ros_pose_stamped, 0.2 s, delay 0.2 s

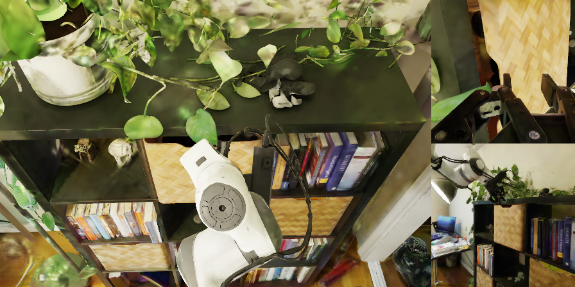R 522 58 343, 69 -7 -72, -71 14 -69, 39. Camera 41 106 1076, 60 -4 -80, -7 -100 0
pose: {position: {x: 0.5217, y: 0.0579, z: 0.3434}, orientation: {x: -0.599, y: 0.708, z: -0.267, w: 0.261}}
gripper: {position: 0.0392}

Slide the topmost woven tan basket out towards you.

pose: {position: {x: 0.5396, y: 0.0756, z: 0.3571}, orientation: {x: -0.629, y: 0.674, z: -0.281, w: 0.267}}
gripper: {position: 0.0393}
